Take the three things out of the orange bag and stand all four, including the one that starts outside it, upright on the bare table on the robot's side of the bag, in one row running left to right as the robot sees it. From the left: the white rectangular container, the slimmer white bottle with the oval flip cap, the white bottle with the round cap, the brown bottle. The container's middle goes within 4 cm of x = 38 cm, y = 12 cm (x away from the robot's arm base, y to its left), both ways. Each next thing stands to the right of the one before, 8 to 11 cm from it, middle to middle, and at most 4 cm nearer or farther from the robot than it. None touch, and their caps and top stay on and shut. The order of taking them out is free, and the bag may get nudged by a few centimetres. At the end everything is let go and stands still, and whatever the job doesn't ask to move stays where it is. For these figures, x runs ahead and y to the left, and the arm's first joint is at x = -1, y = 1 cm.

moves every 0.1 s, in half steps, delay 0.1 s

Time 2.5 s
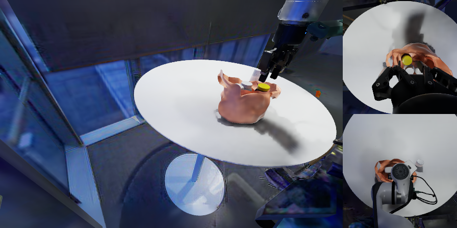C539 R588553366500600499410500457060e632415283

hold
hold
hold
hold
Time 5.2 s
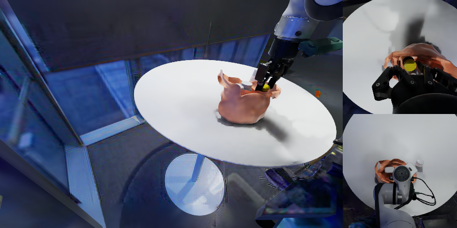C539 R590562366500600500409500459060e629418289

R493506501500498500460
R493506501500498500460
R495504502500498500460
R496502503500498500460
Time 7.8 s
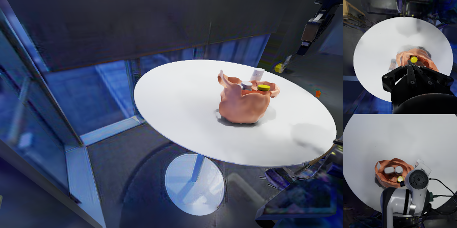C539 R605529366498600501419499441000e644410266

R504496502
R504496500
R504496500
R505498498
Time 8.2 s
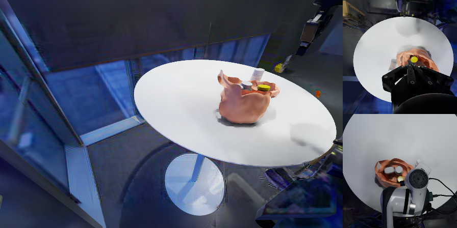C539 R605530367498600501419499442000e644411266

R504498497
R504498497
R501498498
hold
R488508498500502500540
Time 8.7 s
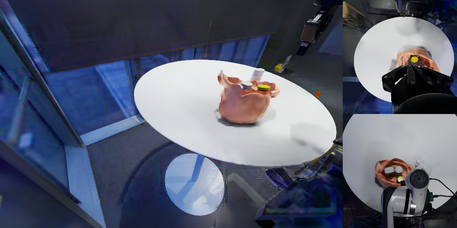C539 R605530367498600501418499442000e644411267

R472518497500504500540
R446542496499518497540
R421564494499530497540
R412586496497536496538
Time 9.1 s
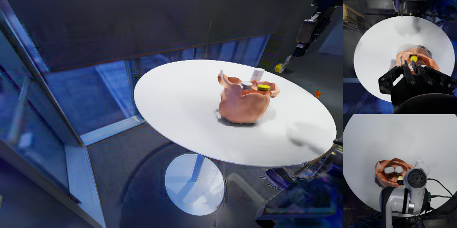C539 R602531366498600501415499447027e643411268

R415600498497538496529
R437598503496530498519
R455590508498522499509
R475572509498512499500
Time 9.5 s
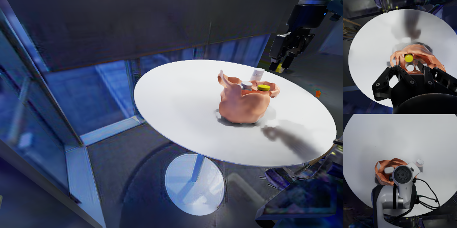C539 R591543365500600501407500462061e637413276

R484556509498506499500
R487534507
R488520505
R489510503
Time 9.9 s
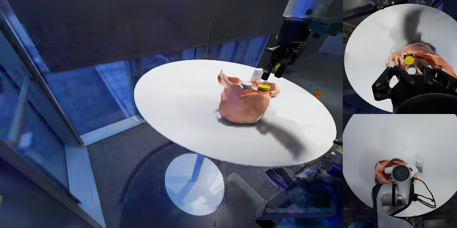C539 R590551366501600500406501466061e633414281

R487506502
R488506501
R488508501
R491508500
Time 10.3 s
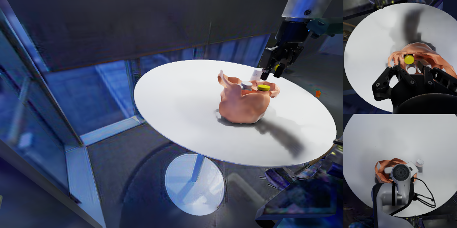C539 R590551366501600500406501466061e633415282

R493508501
R497504501
hold
hold
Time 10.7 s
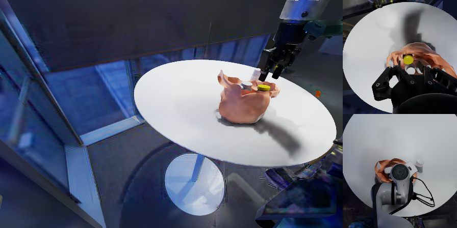C539 R589552366501600500406501466061e632415283

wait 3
R501504498496498500500
R500510500491496500500
R500512500489494499500
R501518498485492499500
R502520496483490498500
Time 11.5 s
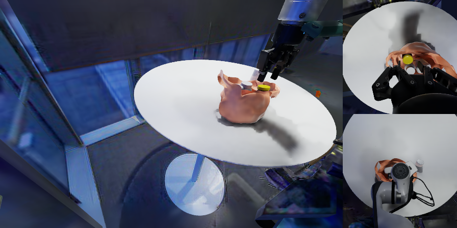C539 R588553366500600498406500466061e631416284

R504516497483490498500
R505516498483490498500
R505516498480490499500
R507512499483490498500
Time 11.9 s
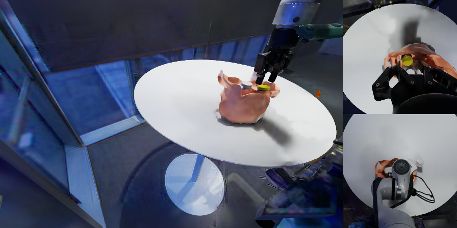C539 R587556366501600492407498464061e629417287

R507514499480490499500
R506516497480488499500
R506512497482490499500
R506514497487492500500
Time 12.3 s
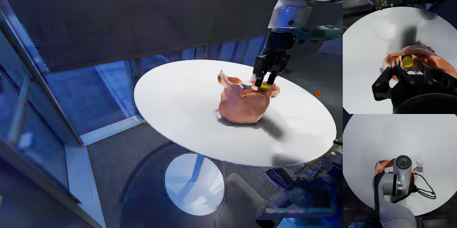C539 R587558366502599486408496462061e628419291

R506516497489494499500
R507512495491494500500
R507512495493494501500
R507512495493494501500
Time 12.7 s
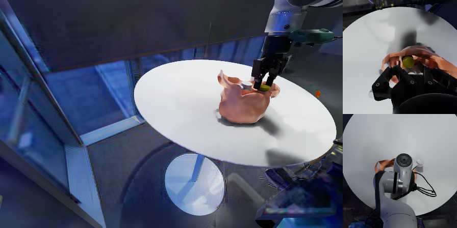C539 R587561366503599483408496461061e626421294

R506510497495494502500
R506508497496496500500
R505504498496496500500
R504500500
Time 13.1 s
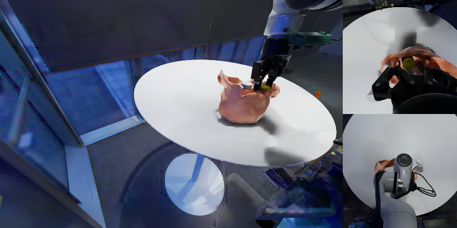C539 R588562365503598482408496461061e626421294

R504500500
R505498498497496501460
R507500499497496501460
R505498498497496501460
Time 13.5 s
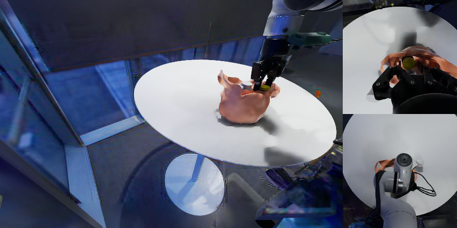C539 R588562365503598482408495460053e626421295

R505498498497498501460
R502498496497498501460
R502498496498500499460
R500498496498500499460
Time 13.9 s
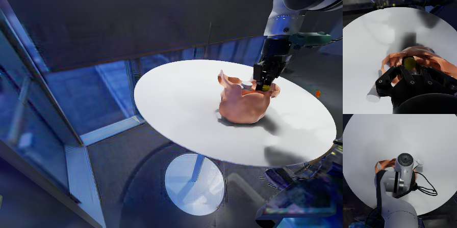C539 R588562365503598481409495459040e626421295

hold
hold
R497484505
R494468511
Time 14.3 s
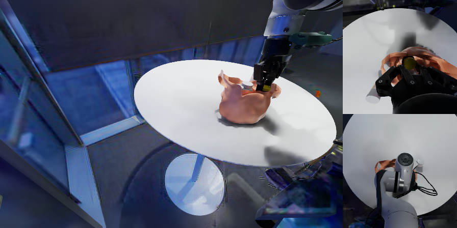C539 R588562365503598480409495459040e626421295

R493448517
R492434519
R497420519
R499414518
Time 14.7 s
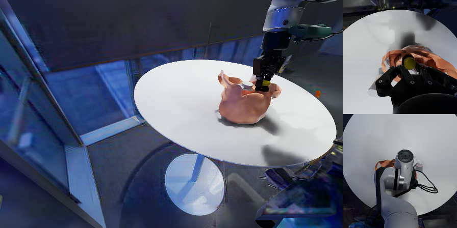C539 R587557367503598479409494459040e627421294

R503392520
R504374522
R518360521
R533352520505498498490
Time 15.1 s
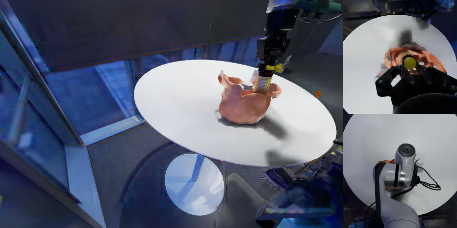C539 R585542370502598479409492459040e630418290

R580386502510490498490
R619422485513480500490
R650462465515470501490
R666488448517464502490
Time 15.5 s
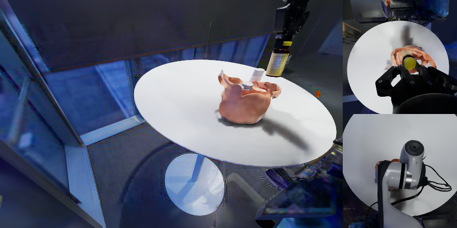C539 R597525371502598482413492452040e637414280

R665504441520462504490
R658512442524460506490
R643542445526460507490
R629568449526458507490
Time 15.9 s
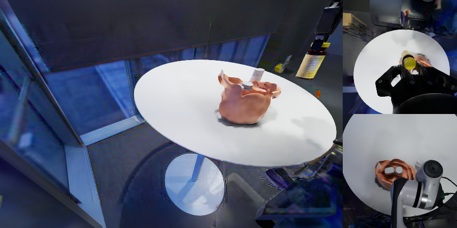C539 R618526366502599486422493438040e644411269

R591604461524460506490
R561628471522462505490
R530632482519472503490
R513628493513482500490
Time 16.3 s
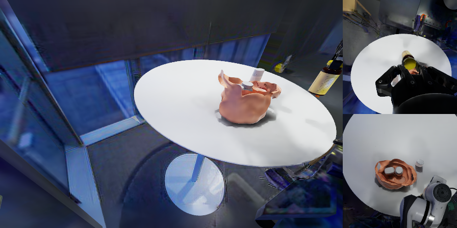C539 R632539360500600494434496425040e648410264

R504610500512490499490
R501596507509494500490
R497574510508496502490
R494556511506498501490
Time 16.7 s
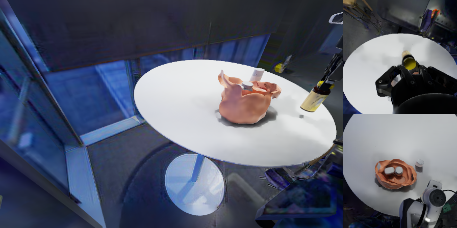C539 R634556358500600497438498421040e645411273

R494540511506498501490
R494530511508498502490
R494518511508498502490
R496510512509498500490
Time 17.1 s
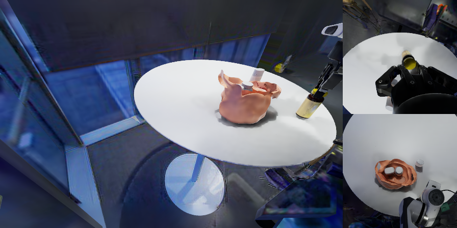C539 R634562358500600496438497421040e643413279

R494504511509498500490
R494500511509498500490
R495502509508498502490
R495502509506498501490
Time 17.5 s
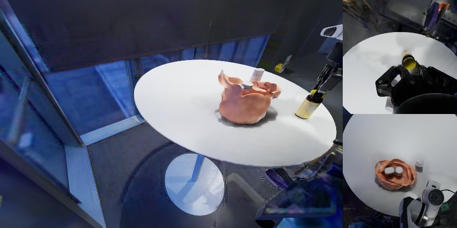C539 R634563359500600497439498421040e642413280

R497502505
hold
hold
hold
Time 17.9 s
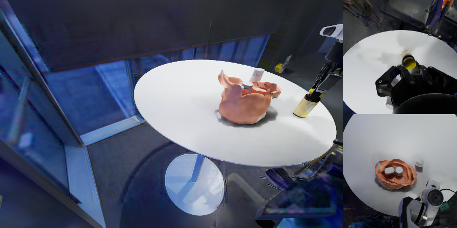C539 R633563360500600499439499420040e642413281

R500502496
R500500496
R500502496500502500530
R500502496500502500530
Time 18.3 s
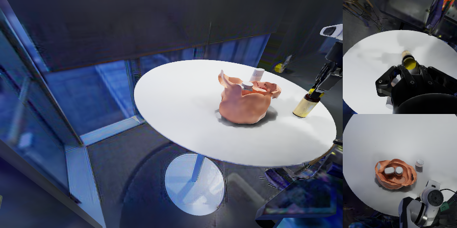C539 R633563360500600500439499420040e642413281

R500486496500502500530
R501468498500500500522
R500440500500500500512
R498414499
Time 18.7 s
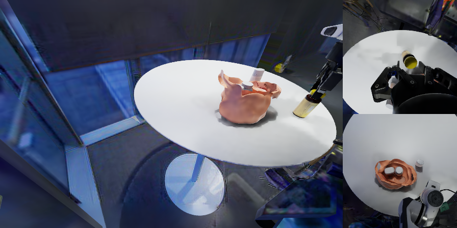C539 R633562360499600500439500421069e643413279

R473396504498492499500
R445386514499486497500
R412408525497470496492
R389434534498456495492
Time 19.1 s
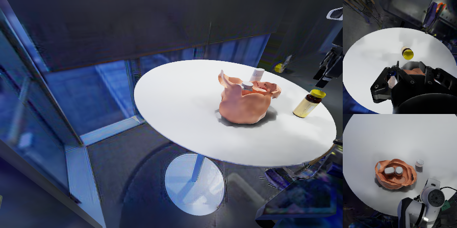C539 R626549362497600502446500416068e645411272

R379464540497444494494
R379484544495436493500
R379496548493434492500
R377502552492432494500
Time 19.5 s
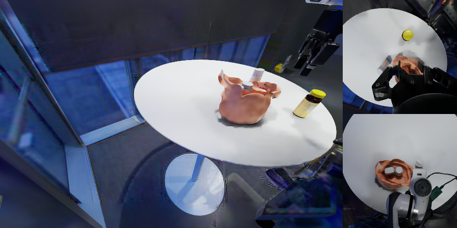C539 R610544366498600503469502405061e642411272

R376508554492434494500
R375510556494434494500
R388520551493446496500
R400530546493458496500
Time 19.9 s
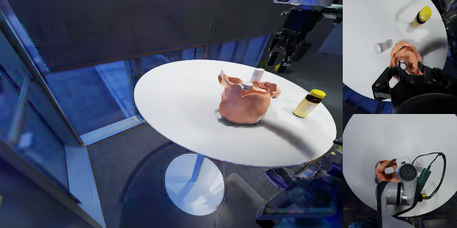C539 R591545372498600503502503400061e634414280

R429542535491474495500
R452550526493486496500
R472546519493494496500
R484538514495498497500
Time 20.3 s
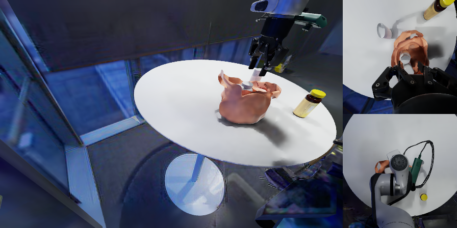C539 R581551376499600501516502401061e628418288

R488522514
R489510512
R489500512
R490496510
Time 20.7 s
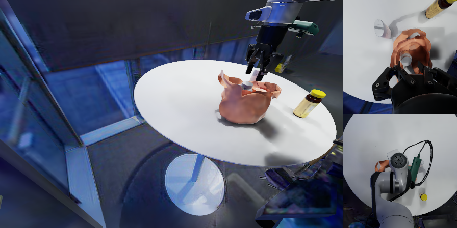C539 R581555377500600500517500401061e625420291

R491498509
R495500504
hold
R505502498
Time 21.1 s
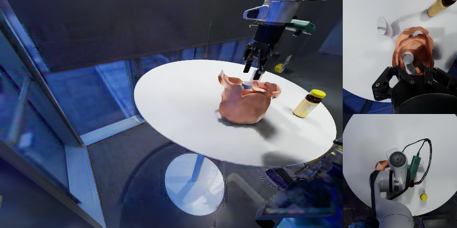C539 R579554378500600501517501402061e625420292

R506500497
R505498496
R502496496
R500496496
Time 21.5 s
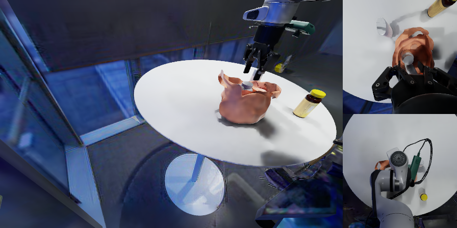C539 R580555378500600500517500401061e625421293

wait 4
R501504498
R501510498
R502512496
R502518496
R502524496500498500500
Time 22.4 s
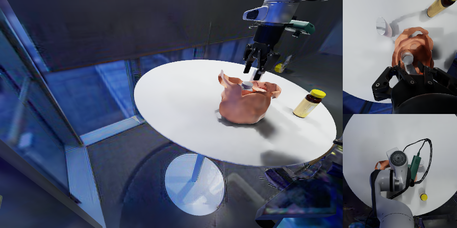C539 R579555378500600499517499401061e625421293

R502524496
R501526498
R502528501
R501524503
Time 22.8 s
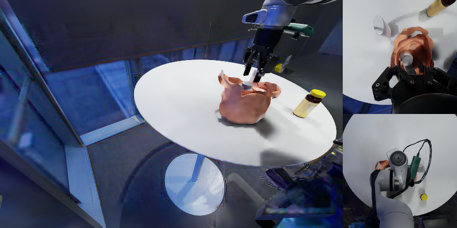C539 R580557377501600498517498402061e624421294

R500526504
R496528507505500503500
R496526507505500503500
R496528507505500503500
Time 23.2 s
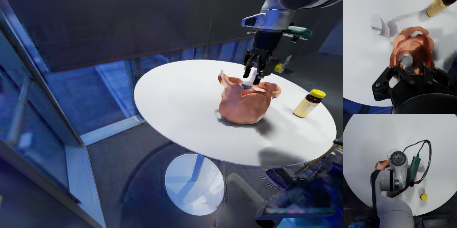C539 R580559377501600497517497402061e624422295

R496528507504500505500
R496526507504500505500
R499528506505498503500
R499528506505498503500
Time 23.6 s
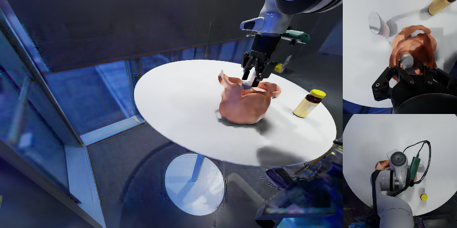C539 R580562377501600497517497402061e623423296

R499526506505498503500
R499522506505498503500
R499516506505498503500
R499512506505500503500
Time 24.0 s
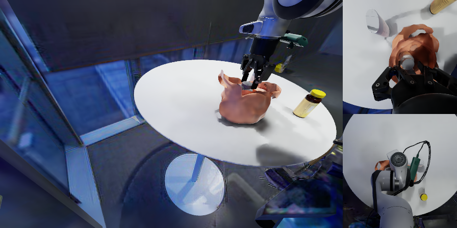C539 R580564377501600497517497402061e622424297

R499510506505500503500
R499510506505500503460
R500510504504500502460
R500508500502500501460
